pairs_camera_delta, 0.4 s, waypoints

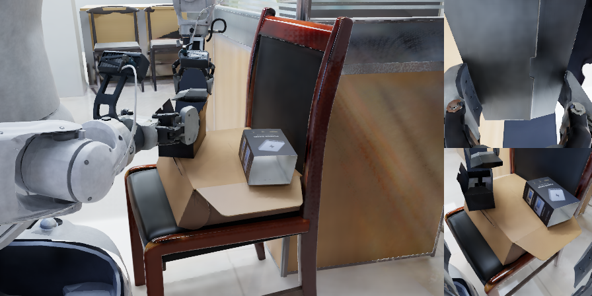R -99 -54 705, 36 -33 87, 93 13 -34, 126. L -77 -145 1088, -3 98 22, -100 -3 2, 82. Camera 532, -1 -93 -38

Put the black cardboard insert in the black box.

R: position x=+0 y=+0 z=+0 | L: position x=-36 y=+9 z=-23 rotation rx=-2.5 ry=+5.7 rz=+1.8 grip=-6
